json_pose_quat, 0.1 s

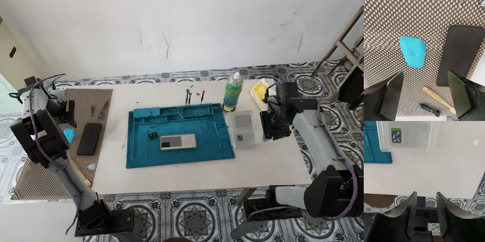R 227 -323 161, 32 1 -95, 4 -100 0, 33. L 398 508 87, 29 -3 -96, -1 -100 3, 73. Camera -172 34 906, 56 -3 -83, -8 -100 -1
{"right": {"position": [0.227, -0.323, 0.161], "rotation": [0.002, -0.986, -0.018, -0.164], "gripper": 0.033}, "left": {"position": [0.398, 0.508, 0.087], "rotation": [0.015, 0.989, -0.001, 0.145], "gripper": 0.073}}

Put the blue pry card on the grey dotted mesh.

{"right": {"rotation": [0.001, -0.986, -0.018, -0.164]}, "left": {"position": [0.398, 0.505, 0.114], "rotation": [0.007, 0.984, -0.003, 0.176]}}
